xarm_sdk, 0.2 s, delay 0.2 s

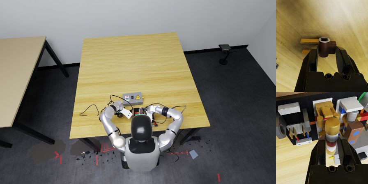R 310 -42 64, 35 24 -91, 1 97 26, 17. L 291 167 30, -9 6 -99, -82 56 11, 28. Camera -199 20 1181, 53 -1 -85, -3 -100 -1
right.set_servo_cartesian([309.7, -42.4, 64.0, 164.0, 19.4, 174.2])
right.set_gripper_position(174)
left.set_servo_cartesian([291.1, 167.1, 30.0, 173.9, 0.0, -124.0])
left.set_gripper_position(287)

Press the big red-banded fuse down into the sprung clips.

right.set_servo_cartesian([307.9, -45.2, 56.1, 164.6, 18.8, 173.9])
right.set_gripper_position(6)
left.set_servo_cartesian([292.8, 163.9, 33.1, 174.4, -0.4, -124.1])
left.set_gripper_position(157)
